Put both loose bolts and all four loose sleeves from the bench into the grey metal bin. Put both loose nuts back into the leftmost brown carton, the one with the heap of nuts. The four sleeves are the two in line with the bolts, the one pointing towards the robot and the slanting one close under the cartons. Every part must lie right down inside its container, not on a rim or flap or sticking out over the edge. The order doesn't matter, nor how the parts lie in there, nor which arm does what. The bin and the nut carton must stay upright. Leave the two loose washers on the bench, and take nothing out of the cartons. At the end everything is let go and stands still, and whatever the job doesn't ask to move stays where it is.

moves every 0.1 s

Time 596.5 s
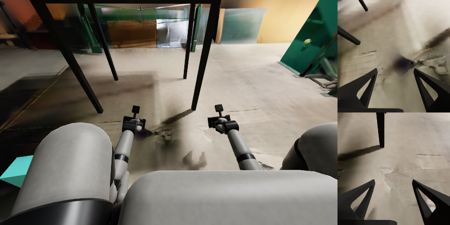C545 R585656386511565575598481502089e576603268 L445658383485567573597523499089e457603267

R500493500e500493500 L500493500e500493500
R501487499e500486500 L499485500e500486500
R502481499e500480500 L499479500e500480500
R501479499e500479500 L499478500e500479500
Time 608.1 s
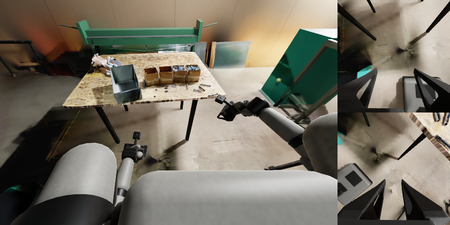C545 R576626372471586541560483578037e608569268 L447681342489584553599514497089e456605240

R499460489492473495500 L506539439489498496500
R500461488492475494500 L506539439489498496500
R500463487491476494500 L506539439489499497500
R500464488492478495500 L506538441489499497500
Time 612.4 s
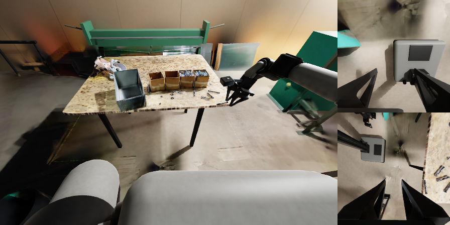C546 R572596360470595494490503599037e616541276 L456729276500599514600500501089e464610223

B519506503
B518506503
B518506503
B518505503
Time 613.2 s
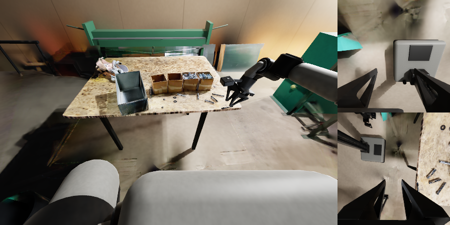C546 R576597356470595494490503599037e619542272 L460730272500599514600500501089e468611219

B519506503
B519506503
B519505503
B519505503
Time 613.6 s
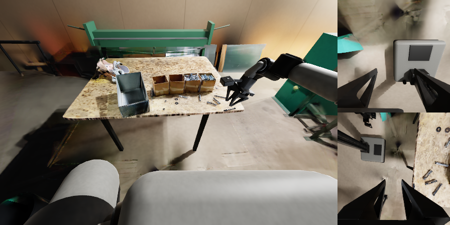C545 R576596357469595494492503600037e617541272 L457729276501599514600500499089e464610224

B519505503
B519505503
B519506503
B518506503
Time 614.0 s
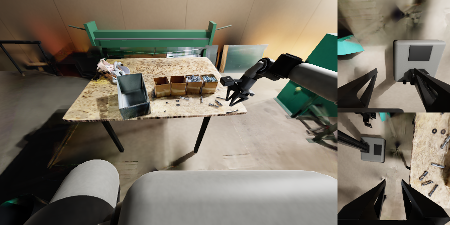C546 R574598361470595494489503599037e617543277 L457731277500599514600500501089e466612224

B518506503
B518506503
B519505503
B519505503
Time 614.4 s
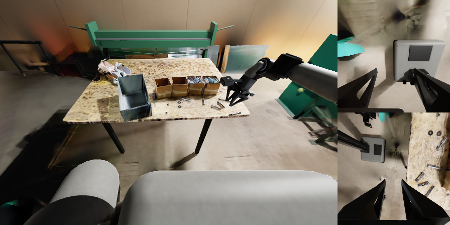C545 R568595360469595494491503600037e610541275 L450729278500599514600500499089e458609225

B519505503
B519505504
B519505503
B519506503
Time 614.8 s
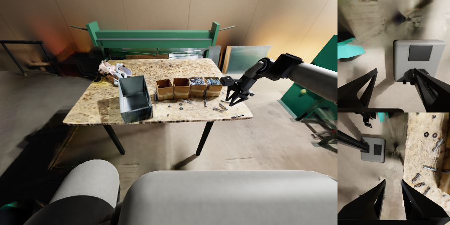C545 R572596362470595494490503599037e615541278 L456729279500599514600500501089e464610226

B519506503
B519506503
B519505503
B519505503
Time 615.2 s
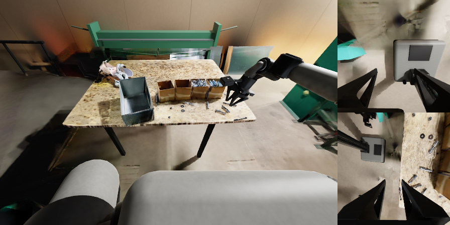C545 R573595361469595494491503600037e615540276 L455728279500599514600500500089e463609226

B519505503
B518505503
B518506503
B518506503
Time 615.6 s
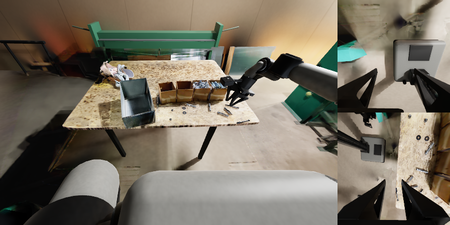C545 R573596361470595494490503599037e615542276 L456730278500599514600500500089e464610225

B519506503
B519505504
B519505503
B519505503
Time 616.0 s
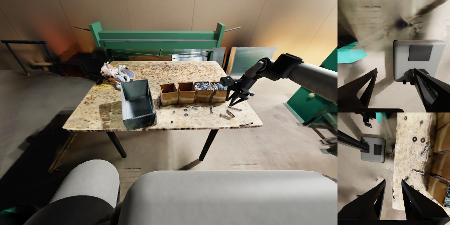C546 R574596362470595494490503599037e617541278 L457730278500599514600500501089e465610226

B519505503
B519506503
B519506503
B519506503
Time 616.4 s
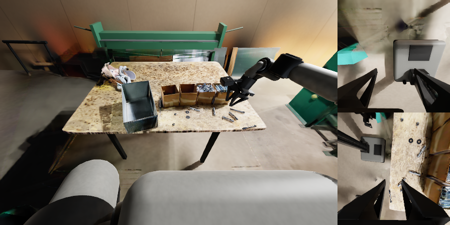C546 R574596361470595494490503599037e616541277 L457730278500599514600500500089e465610225

B519506503
B519505503
B519505504
B519505504
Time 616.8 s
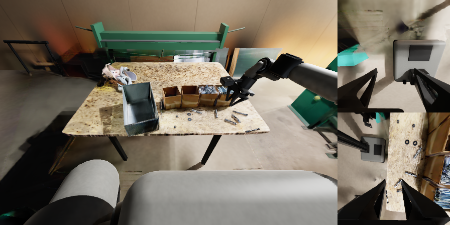C545 R577598358470595494489503599037e621544275 L461732274500599514600500501089e470612222

B519505503
B518505503
B518506503
B518506503
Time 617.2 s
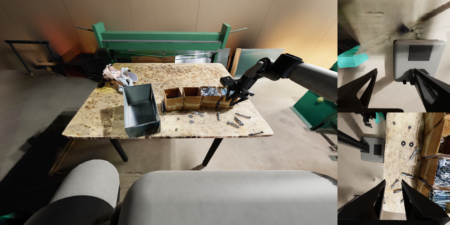C546 R571601355470595494490503599037e614547271 L454735272500599514600500500089e462615220

B519506503
B519505503
B519505503
B519505503
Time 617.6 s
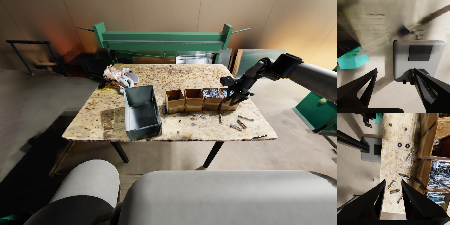C546 R577597359470595493487503599037e622542276 L462730273500599514600500503089e472611221

B519505503
B519506503
B519506503
B519506503
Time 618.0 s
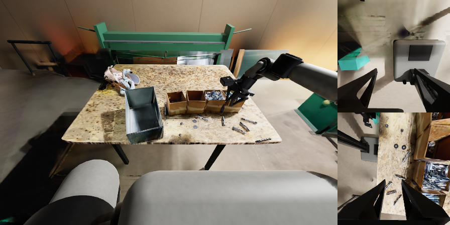C546 R574597361470595493489503599037e618542277 L458730276500599514600500502089e467611224

B519505503
B519505503
B519505503
B519505503
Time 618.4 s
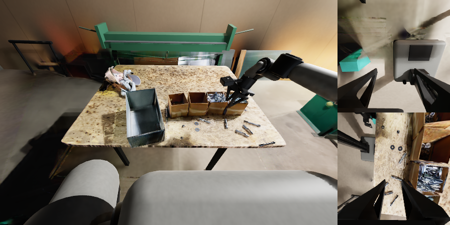C546 R571601360470595493488503599037e615547277 L456735275500599514600500502089e465615223

B519506503
B519506504
B519506503
B519505503
